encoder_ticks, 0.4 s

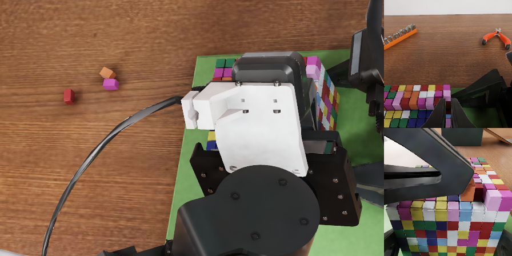R joints 15 135 48 58 -74 -28, 326 10 28, -2 99 -14, 100 2 0, 81. L joints -55 108 33 46 -52 -23, 326 16 85, 95 1 -31, 0 -100 -1, 6. Camera 25 -203 698, 37 41 -83, 18 -91 -37
2223,3582,2592,2707,1206,1725,81,1418,3272,2422,2572,1459,1788,6

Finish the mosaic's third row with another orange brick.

2223,3582,2592,2707,1206,1725,78,1428,3283,2424,2590,1466,1797,3
